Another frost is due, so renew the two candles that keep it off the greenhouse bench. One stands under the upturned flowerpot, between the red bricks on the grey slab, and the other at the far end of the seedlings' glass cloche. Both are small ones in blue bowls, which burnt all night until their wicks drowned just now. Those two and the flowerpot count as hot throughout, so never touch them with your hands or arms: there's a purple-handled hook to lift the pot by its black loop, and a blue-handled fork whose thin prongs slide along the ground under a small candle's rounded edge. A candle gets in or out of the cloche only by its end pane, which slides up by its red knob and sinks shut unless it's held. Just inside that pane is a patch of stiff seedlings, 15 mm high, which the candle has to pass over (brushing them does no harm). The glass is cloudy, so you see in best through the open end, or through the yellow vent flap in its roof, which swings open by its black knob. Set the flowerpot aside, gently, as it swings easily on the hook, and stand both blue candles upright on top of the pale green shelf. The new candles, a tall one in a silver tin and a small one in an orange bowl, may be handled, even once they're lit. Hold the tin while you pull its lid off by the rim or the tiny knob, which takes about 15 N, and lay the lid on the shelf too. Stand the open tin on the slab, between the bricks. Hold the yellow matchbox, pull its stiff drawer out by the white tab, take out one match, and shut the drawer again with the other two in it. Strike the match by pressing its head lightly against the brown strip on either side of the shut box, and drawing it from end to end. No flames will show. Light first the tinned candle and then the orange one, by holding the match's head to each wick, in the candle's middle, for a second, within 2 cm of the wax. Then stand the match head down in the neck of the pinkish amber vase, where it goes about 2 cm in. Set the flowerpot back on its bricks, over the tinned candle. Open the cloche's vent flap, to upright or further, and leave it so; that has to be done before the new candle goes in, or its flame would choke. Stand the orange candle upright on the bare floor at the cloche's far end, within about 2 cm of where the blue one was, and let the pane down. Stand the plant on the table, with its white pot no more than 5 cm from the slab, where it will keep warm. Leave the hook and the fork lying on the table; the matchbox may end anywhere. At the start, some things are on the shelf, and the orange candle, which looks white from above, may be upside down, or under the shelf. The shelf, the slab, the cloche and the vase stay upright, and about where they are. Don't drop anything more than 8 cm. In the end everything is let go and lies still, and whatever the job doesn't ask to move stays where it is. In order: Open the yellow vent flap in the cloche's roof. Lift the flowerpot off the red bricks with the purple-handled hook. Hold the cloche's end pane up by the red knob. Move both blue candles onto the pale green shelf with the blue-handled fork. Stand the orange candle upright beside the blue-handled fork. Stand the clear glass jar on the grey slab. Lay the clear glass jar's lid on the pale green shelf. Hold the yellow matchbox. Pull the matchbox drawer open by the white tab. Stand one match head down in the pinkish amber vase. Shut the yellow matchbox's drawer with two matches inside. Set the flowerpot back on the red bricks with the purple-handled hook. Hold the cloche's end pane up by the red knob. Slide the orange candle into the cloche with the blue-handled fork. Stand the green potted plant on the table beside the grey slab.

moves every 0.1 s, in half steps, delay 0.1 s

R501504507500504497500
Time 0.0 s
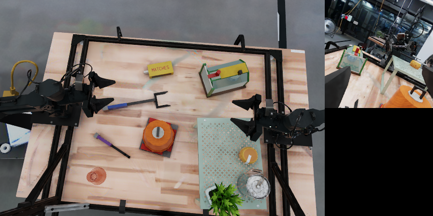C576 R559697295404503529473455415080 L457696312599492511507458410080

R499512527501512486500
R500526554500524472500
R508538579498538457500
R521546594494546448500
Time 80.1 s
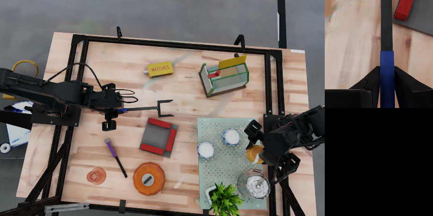C576 R574696255469590469571501430062 L457735304549587504508500400013

L479532525500494500490
L477534532500492500490
L472540536498492501490
L479528525500494500490
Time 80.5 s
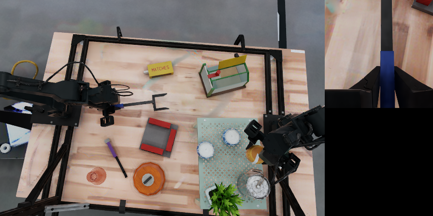C576 R574696255469590469571501430062 L452741310549587507514500401013

L487528513
L495528507
L497526505
L497520503
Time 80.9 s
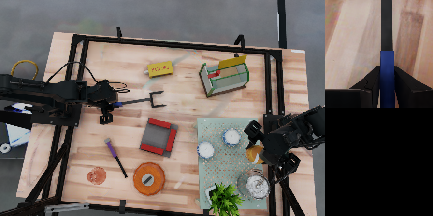C576 R574696255469590469571501430062 L451746312549587507515500401013

L497518503498498501490
L497514503
L500510500
L499510498
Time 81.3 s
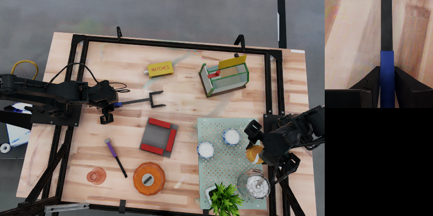C576 R574696255469590469571501430062 L450749312549587507516499401013

L499512498
L500512500
L500510500
L499506498
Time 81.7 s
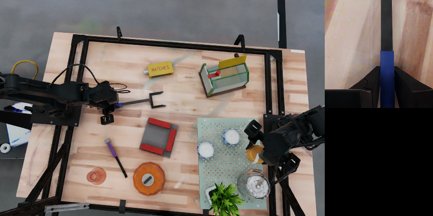C576 R574696255469590469571501430062 L450751312549587507516499401013

hold
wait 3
R496500498
R487502500498506501490
R474500500497514505490
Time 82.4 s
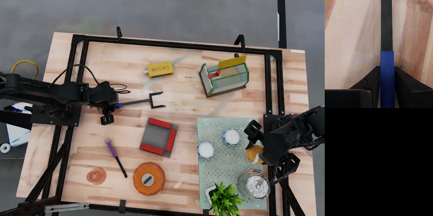C576 R573696255468590469571501429062 L450751312549587507516499401013

R459498500495522507490
R447496502495526509490
R437496502492532512490
R426494504489538515490
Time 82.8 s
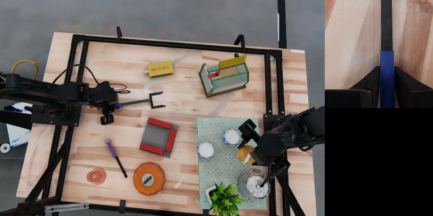C576 R563695255457586472557502418062 L450751312549587507516499401013

R418492508486544514490
R412488510483548517490
R406486515480550519490
R402484519475554523490
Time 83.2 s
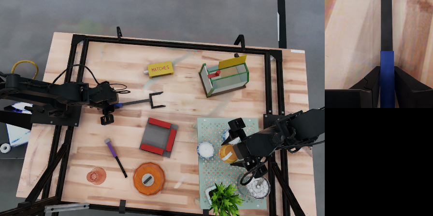C576 R548694257442579479532498405062 L450751312549587507516499401013

R401482524471556524490
R404480528468556527490
R404476535462556529490
R409472541460558533490
